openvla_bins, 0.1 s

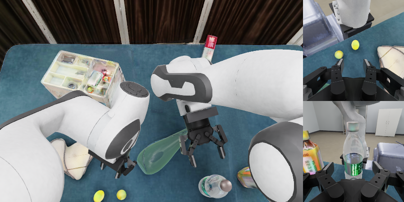R 177 185 691, 27 96 -10, -96 26 -11, 85. L -127 215 702, -27 74 61, -86 -47 19, 44. Camera 860, 0 -37 -93

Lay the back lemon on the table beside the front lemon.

128 128 128 128 128 128 254 128 128 128 128 128 128 132
